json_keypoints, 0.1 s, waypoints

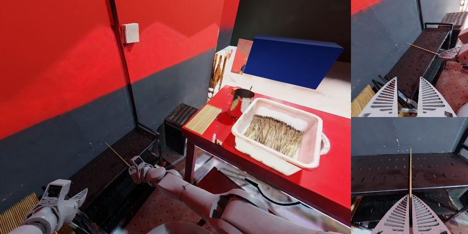R 517 285 -125, 51 60 -61, 77 -64 1, 3. L 306 417 62, 69 25 -68, 4 -95 -31, 54. Base. Camera 55 26 642, 78 0 -63, 0 -100 0
{"right": {"points": [455.4, 212.9, -50.9, 507.7, 292.6, -124.8, 525.6, 277.7, -124.5]}, "left": {"points": [223.8, 386.6, 143.8, 307.8, 382.0, 50.6, 304.8, 451.9, 73.6]}, "base": [0.0, 0.0, 0.000]}

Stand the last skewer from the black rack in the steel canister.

{"right": {"points": [455.1, 209.1, -34.4, 508.3, 287.2, -108.9, 523.7, 274.4, -108.7]}, "left": {"points": [224.3, 386.3, 144.5, 308.6, 380.8, 51.5, 305.0, 451.8, 73.8]}, "base": [0.0, 0.0, 0.001]}
